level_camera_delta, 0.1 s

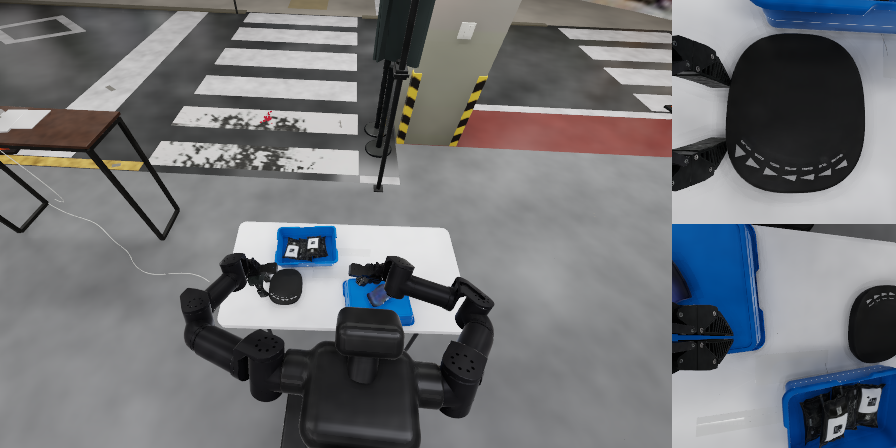R 140 1151 574, -29 93 24, 6 -23 97, 4. L -307 1274 588, 17 98 7, 4 7 -100, 62. Camera 1285, 2 79 62, 100 -3 0

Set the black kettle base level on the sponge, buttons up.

R442520492497499498499 L544499497500504499501
